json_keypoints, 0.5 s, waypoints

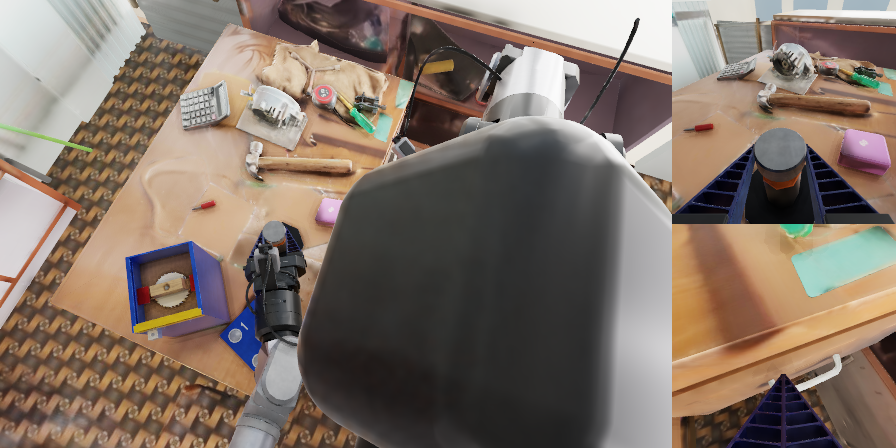R 131 -498 -76, 68 -32 -65, -43 -90 0, 0. L 328 -179 104, 40 -88 -25, -91 -42 -1, 50. Camera 131 17 889, 9 -31 -95, -96 -29 0
{"right": {"points": [48.4, -458.9, 2.7, 134.8, -488.7, -75.6, 126.2, -506.8, -75.7]}, "left": {"points": [279.3, -72.9, 133.6, 296.0, -193.1, 103.6, 359.6, -164.0, 104.1]}}

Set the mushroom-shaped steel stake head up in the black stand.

{"right": {"points": [70.0, -461.2, 4.1, 157.2, -491.2, -73.3, 148.7, -509.3, -73.3]}, "left": {"points": [279.2, -72.9, 119.5, 315.4, -184.3, 89.8, 341.0, -172.5, 89.9]}}
